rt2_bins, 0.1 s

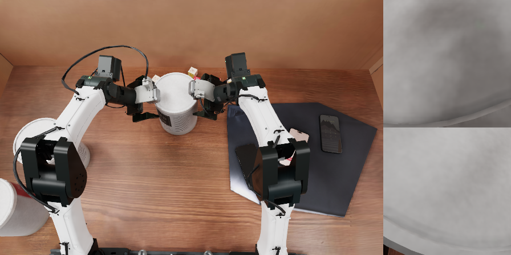R 494 -47 150, 20 71 -67, 97 -3 25, 94. L 487 96 142, 22 -69 -69, -97 -8 -23, 95. Camera 75 -44 856, 41 2 -91, 3 -100 -1

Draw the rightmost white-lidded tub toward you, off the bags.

0 118 131 129 129 131 131 3 118 128 130 127 130 126 1
